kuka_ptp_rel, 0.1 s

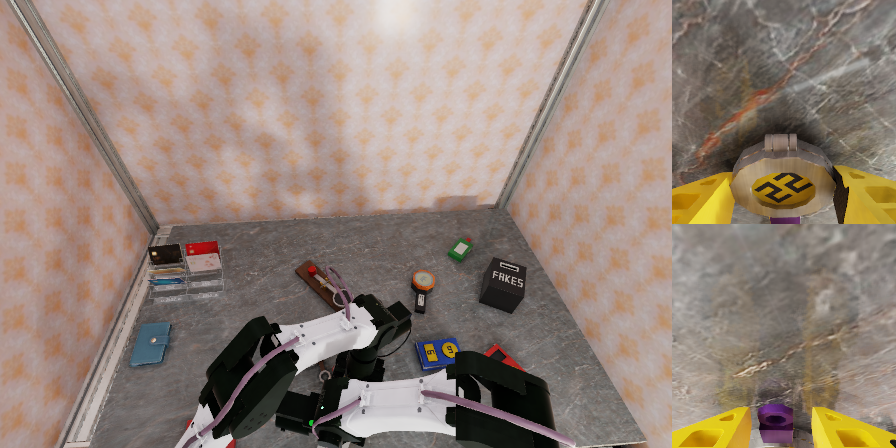R joints 73 109 65 -47 21 -85, 149 -17 18, 32 -12 -94, 38 93 1, 30. L joints -54 133 104 -72 5 -35, 203 -42 17, -17 11 -98, -39 -92 -4, 47. Camera -49 8 800, 69 -3 -72, -6 -100 -1

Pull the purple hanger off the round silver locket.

R: PTP_REL {A1 -0.09, A2 -0.25, A3 -0.23, A4 0.00, A5 -0.40, A6 -0.40}
R: GRIP(12.4)
L: PTP_REL {A1 -0.06, A2 0.11, A3 0.11, A4 0.01, A5 0.01, A6 -0.06}
L: GRIP(36.3)
